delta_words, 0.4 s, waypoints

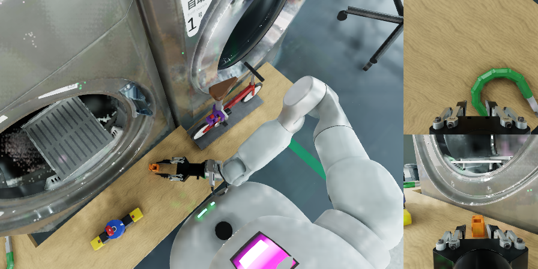R -167 918 159, -97 24 7, 8 1 100, 42. L -672 892 -201, 6 97 25, -98 0 20, 36. Camera 1180, 0 95 31, 100 0 0

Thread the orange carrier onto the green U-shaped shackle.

R left 9 down 5 away 4 cw 1 tipleft 1 close 35 L down 14 away 2 tipaway 0 open 1
